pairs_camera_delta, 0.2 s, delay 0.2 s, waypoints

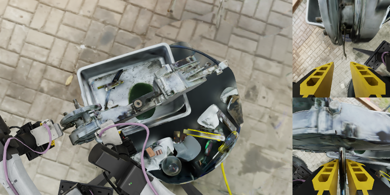R -106 130 962, -25 -41 88, 89 -45 4, 16. L -320 122 950, 31 -11 94, 47 88 -5, 37. Camera 1193, 0 -14 -99

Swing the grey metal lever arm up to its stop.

R: position x=+0 y=+1 z=+7 rotation rx=-1.0 ry=-0.4 rz=+0.9 grip=-16 | L: position x=-2 y=+4 z=+2 rotation rx=-0.4 ry=+1.7 rz=-0.2 grip=-1
